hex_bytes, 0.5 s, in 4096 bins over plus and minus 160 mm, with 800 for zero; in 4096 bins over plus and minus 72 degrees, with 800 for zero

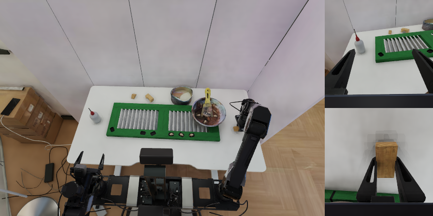R 467 1025 481, 9 100 -1, 9 -2 -100, 29. L -351 819 249, 8 5 100, 99 10 -9, 98. Camera 1054, -2 85 53, 100 2 0

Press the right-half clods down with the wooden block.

2EBA1B5A282A80A687FFF800800800800800800000
